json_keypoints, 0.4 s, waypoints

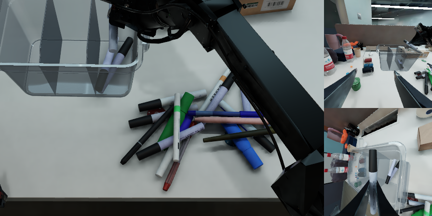R 490 77 194, 42 59 -69, 13 -79 -60, 15. L 250 300 178, 100 -1 -1, -1 -100 0, 88. Camera 0 1 847, 44 -1 -90, 2 -100 2
{"right": {"points": [440.4, 5.7, 276.6, 488.3, 90.4, 204.2, 492.6, 63.0, 183.3]}, "left": {"points": [130.4, 300.9, 178.8, 249.8, 245.4, 177.5, 251.0, 353.8, 177.5]}}

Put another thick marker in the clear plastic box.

{"right": {"points": [444.3, 12.0, 266.3, 494.1, 101.9, 199.2, 500.2, 60.6, 168.4]}, "left": {"points": [130.4, 300.9, 178.9, 249.8, 245.5, 177.6, 251.0, 353.9, 177.6]}}
